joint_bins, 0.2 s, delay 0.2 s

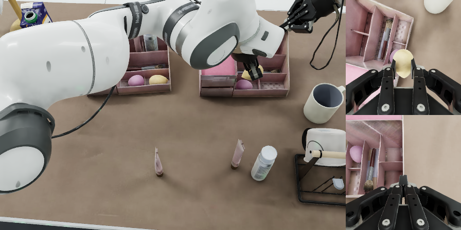R joints -17 46 28 -70 21 112 -97, 740 -228 118, -4 64 -77, 100 6 0, 3. L joints -27 30 -24 -88 9 136 24, 560 -134 144, 19 -30 -93, -94 -32 -9, 29. Camera -5 -3 863, 50 8 -86, 9 -99 -4

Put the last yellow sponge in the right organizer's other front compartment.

128 128 128 128 128 128 128 0 123 145 128 148 131 127 136 0
